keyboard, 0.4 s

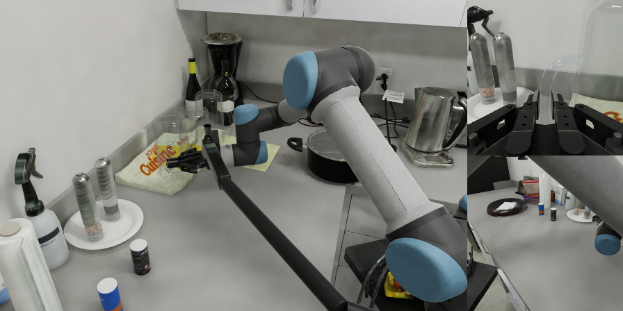R -195 630 1027, -99 8 -9, -9 2 100, 14. Camera 754, 0 51 86, 100 0 0

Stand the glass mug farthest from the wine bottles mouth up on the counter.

> d17 r29 s42 k12 e21 j2 x14
